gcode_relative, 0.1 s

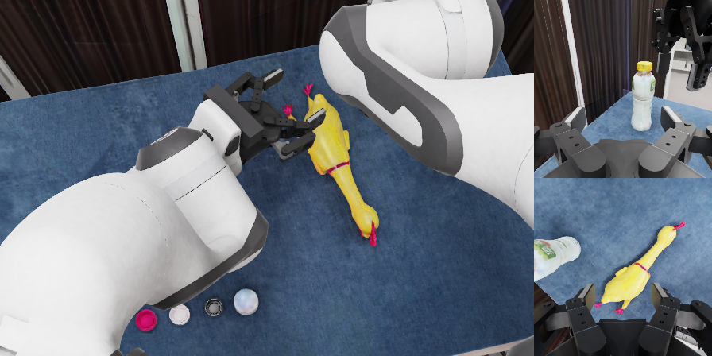R 588 -234 236, 0 0 -100, -81 59 0, 64. L 612 -117 215, 54 -81 -21, -83 -55 0, 85. Camera 153 3 1038, 37 -6 -93, -15 -99 0

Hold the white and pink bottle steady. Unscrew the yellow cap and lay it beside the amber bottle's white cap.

T1 G91 G1 X7.2 Y-8.2 Z3.8 A0.0 B0.2 C-0.8 S64.2
T2 G91 G1 X3.1 Y-13.9 Z-3.2 A-0.5 B0.1 C0.1 S85.0
